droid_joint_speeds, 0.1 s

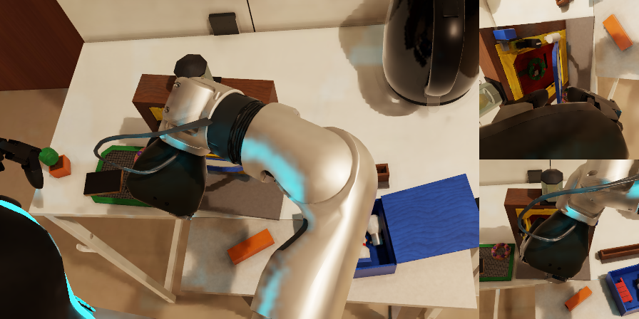R joints -100 -29 84 10 -100 -55 -62, 271 35 172, 55 11 -83, -83 9 -55, 26, tips -30 66 127, -26 99 122, -56 44 54. L joints -25 117 -62 -5 -25 -32 5, 211 268 169, -15 -32 -94, 92 -40 -1, 28, tips 7 67 131, 3 101 134, 43 41 59. Camera 22 -196 708, 44 27 -86, 21 -96 -20

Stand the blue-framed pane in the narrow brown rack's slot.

[-0.01, -0.02, 0.02, -0.01, 0.01, 0.02, 0.00, 0.65, 0.000, 0.000, 0.000, 0.000, 0.000, 0.000, 0.000, 0.000, 0.000, 0.00, 0.00, 0.00, 0.00, 0.00, 0.00, 0.00, 0.66, 0.000, 0.000, 0.000, 0.000, 0.000, 0.000, 0.000, 0.000, 0.000]
